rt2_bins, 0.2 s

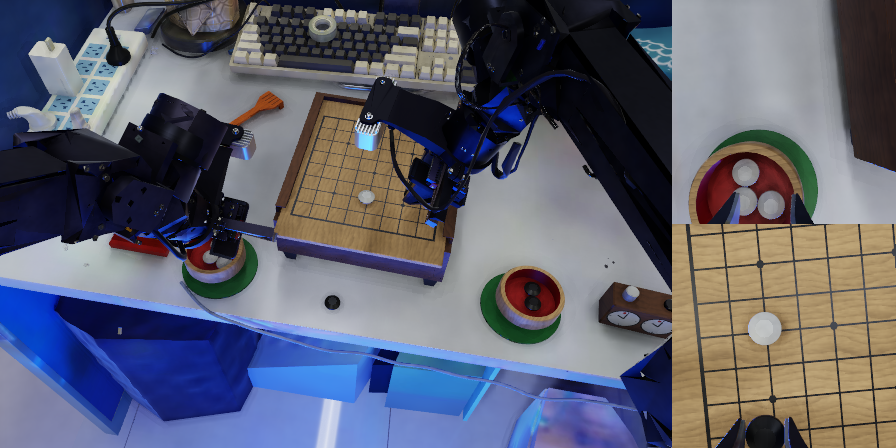R 464 -61 130, 8 40 -91, 98 -17 1, 18. L 423 151 80, 49 -9 -87, -17 -99 0, 23. Camera 75 -28 605, 57 8 -82, 13 -99 0

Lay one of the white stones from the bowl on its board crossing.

0 128 128 128 128 128 128 255 128 132 125 127 129 131 189
